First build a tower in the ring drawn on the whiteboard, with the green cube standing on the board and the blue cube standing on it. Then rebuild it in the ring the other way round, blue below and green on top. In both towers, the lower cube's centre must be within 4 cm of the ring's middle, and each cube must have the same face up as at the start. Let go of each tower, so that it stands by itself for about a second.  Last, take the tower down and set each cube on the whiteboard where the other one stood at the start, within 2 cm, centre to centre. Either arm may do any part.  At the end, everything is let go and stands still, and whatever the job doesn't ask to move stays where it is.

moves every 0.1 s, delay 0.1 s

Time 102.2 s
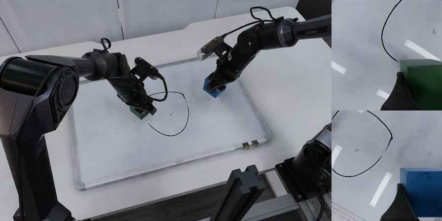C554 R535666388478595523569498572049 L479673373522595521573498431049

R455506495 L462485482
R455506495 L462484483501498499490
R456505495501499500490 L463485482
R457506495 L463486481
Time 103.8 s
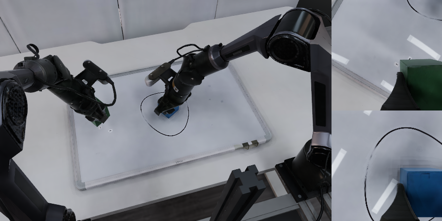C554 R501683382478595524567497574051 L451665362522595523575499434049

R499503499501498499509 L502497497
R500503499 L501497497
R500503499 L501497497
R500503499 L501497497
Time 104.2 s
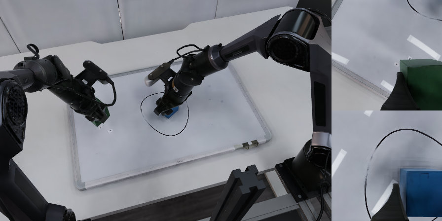C554 R501683382477594524567497574061 L451665362522595523575499434049

R503494496500499499520 L501497497
R505485494500499499520 L501497497
R512473493500500499528 L507497499
R518465492500500498519 L513497501
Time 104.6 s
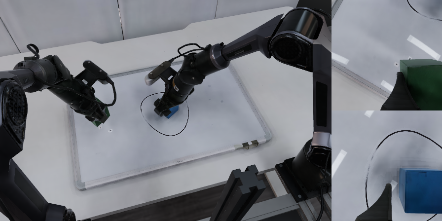C554 R501681382476594525566497575085 L451665362522595523575499434049

R523464491499500497509 L517497503
R531472496499499497500 L524497507
R539480502499499497500 L530497511
R545486508499500497500 L533498513
